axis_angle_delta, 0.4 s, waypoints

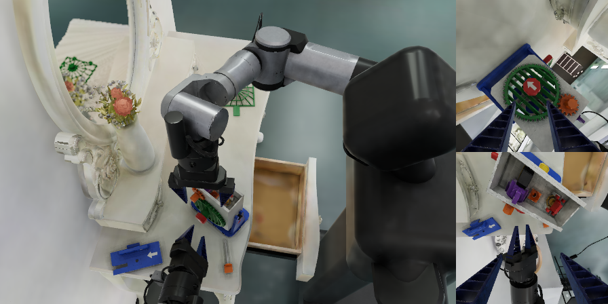R 388 -1 266, -5 16 -99, -100 -2 5, 87. L 409 40 119, 3 -89 -45, 60 -35 72, 47. Camera 280 334 1124, 7 -49 -87, -99 -14 0

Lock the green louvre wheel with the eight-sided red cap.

right position: -0.8 -2.5 -0.7; rotation: -0.15 -0.12 0.98 24.2; gripper: 8.7
left position: -0.1 1.5 0.9; rotation: 0.12 -0.37 -0.92 0.2; gripper: 4.8
